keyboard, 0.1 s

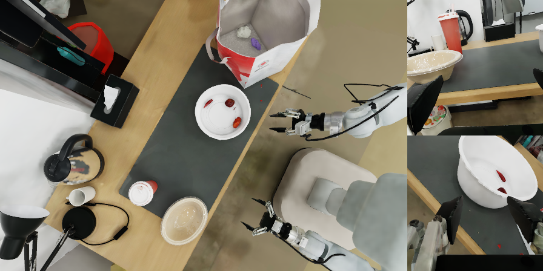R 267 921 102, -88 48 6, -17 -44 88, 50. L 167 965 -252, -88 5 47, 47 8 88, 98. Camera 1063, 0 100 5, 100 0 0

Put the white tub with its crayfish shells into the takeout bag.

R> a12 f2 s6 i1 q1 l2 x1
